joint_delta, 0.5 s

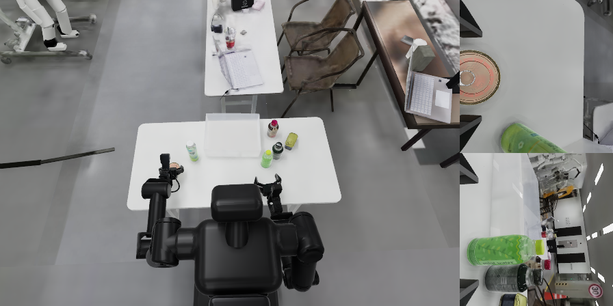R joints 26 -4 6 -97 -6 -14 5, 416 -181 89, 98 16 -11, 15 -99 -9, 107. L joints 2 22 3 -103 27 56 7, 497 340 45, 70 2 -71, 2 -100 0, 95. Camera -127 14 1394, 46 0 -89, -4 -100 -1

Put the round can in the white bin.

L491496482549485459489499
